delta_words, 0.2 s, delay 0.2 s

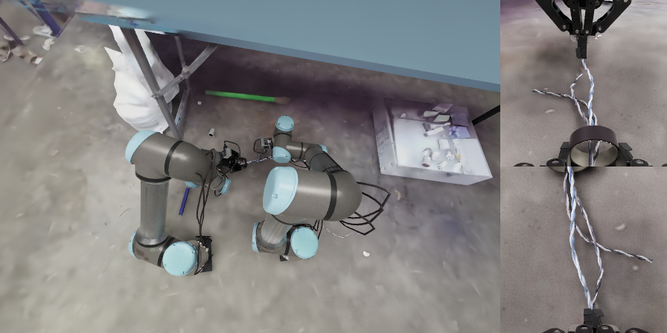R 184 1018 512, 0 100 0, -9 0 100, 2. L 17 1044 472, 81 57 13, 16 0 -99, 44. Camera 1068, 5 92 40, 100 -5 0

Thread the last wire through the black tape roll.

R left 30 down 3 near 8 cw 1 close 2 L right 0 tipaway 0 close 39
